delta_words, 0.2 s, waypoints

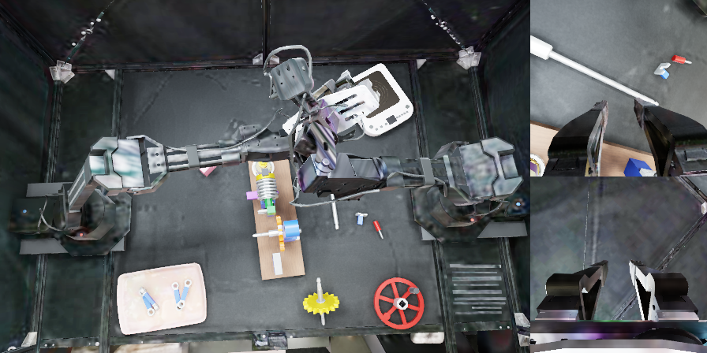R 123 604 312, 25 44 86, -72 68 -14, 23. L 151 920 238, 48 87 -1, 54 -31 -78, 23. Camera 1053, 0 97 23, 100 0 0

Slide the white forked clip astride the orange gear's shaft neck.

R right 0 tipaway 0 open 1 L right 35 down 8 near 20 tipaway 8 cw 15 tipright 6 close 1
